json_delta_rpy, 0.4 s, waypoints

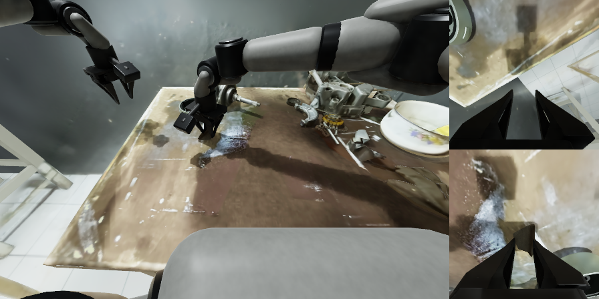R 454 114 18, 0 1 -100, 51 86 0, 30. L 516 371 106, -2 1 -100, -83 56 2, 41. Base. Camera 64 60 338, 70 1 -71, 0 -100 -1

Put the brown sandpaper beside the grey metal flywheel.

{"right": {"position": {"x": 1.2, "y": 0.0, "z": -3.1}, "rotation": {"roll": 0.0, "pitch": 0.0, "yaw": -0.5}, "grip": 0.54}, "left": {"position": {"x": 3.4, "y": -6.2, "z": 2.6}, "rotation": {"roll": -0.3, "pitch": -0.6, "yaw": -0.7}, "grip": 0.46}}
